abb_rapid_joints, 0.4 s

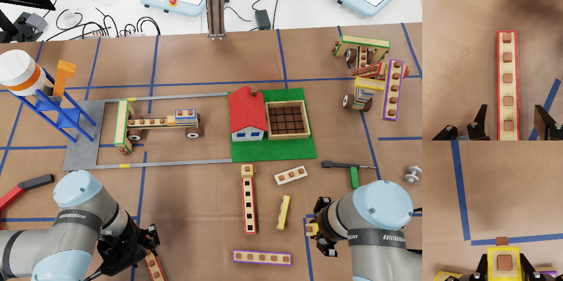R joints 84 -112 148 -125 -87 88, 266 -250 75, -2 6 -100, -100 7 3, 32. L joints -89 -77 -143 -72 80 155, 204 194 63, -37 -20 -91, -47 88 -1, 52. Camera 192 -19 828, 41 5 -91, 0 -100 -5
T_ROB_R: MoveAbsJ [84.0,-111.7,148.0,-125.4,-87.5,88.0], vmax, fine, tool0;
T_ROB_R: g_MoveTo 31.7;
T_ROB_L: MoveAbsJ [-88.6,-77.2,-143.1,-71.6,79.6,155.4], vmax, fine, tool0;
T_ROB_L: g_MoveTo 51.9;

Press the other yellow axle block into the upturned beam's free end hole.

T_ROB_R: MoveAbsJ [80.4,-112.3,149.3,-124.7,-77.6,83.4], vmax, fine, tool0;
T_ROB_R: g_MoveTo 0.3;
